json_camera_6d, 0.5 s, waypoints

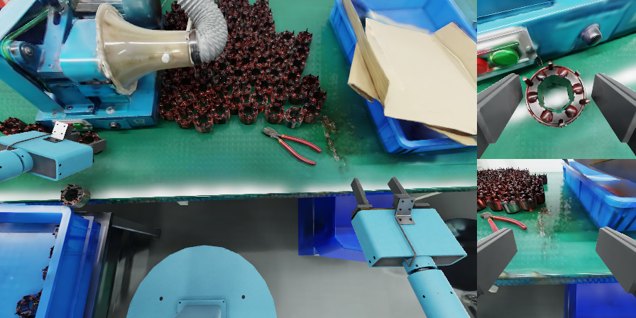R 283 55 487, -3 -72 70, 100 -2 2, 72. L -363 -43 568, 16 -29 94, 96 26 -9, 63. Camera 550, 1 -37 -93
{"right": {"position": [0.283, 0.055, 0.487], "rotation": [0.004, -0.699, -0.715, 1.000, -0.018, 0.023], "gripper": 0.072}, "left": {"position": [-0.363, -0.043, 0.568], "rotation": [0.221, -0.920, -0.323, 0.961, 0.262, -0.087], "gripper": 0.063}}

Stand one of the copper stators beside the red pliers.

{"right": {"position": [0.283, 0.055, 0.487], "rotation": [0.005, -0.700, -0.714, 1.000, -0.017, 0.024], "gripper": 0.072}, "left": {"position": [-0.364, -0.041, 0.573], "rotation": [0.212, -0.925, -0.314, 0.964, 0.251, -0.088], "gripper": 0.062}}
